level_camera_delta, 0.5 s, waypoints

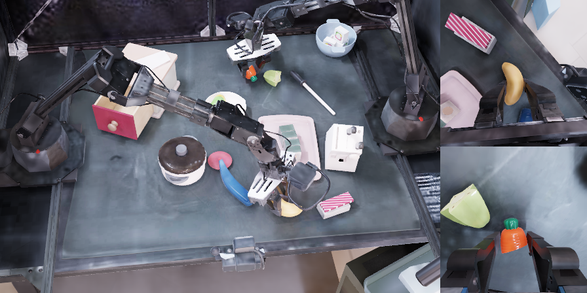R 81 1071 1185, -9 98 19, -90 0 -44, 33. L 140 1072 725, 34 91 -22, -55 0 -83, 32. Camera 1093, 0 76 65, 100 1 0

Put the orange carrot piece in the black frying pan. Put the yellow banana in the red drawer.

R486446470500509502486 L473442519508510498479
